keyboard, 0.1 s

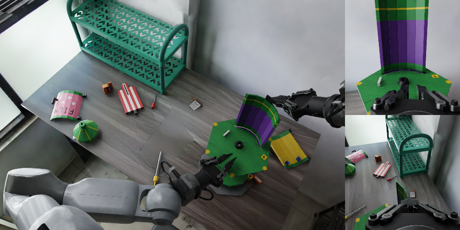R 275 646 439, -50 64 58, 75 -2 67, 4. L 189 825 343, 75 26 61, 63 0 -78, 17. Camera 1073, 0 86 52, 100 0 0

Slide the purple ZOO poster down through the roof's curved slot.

R> f3 x4
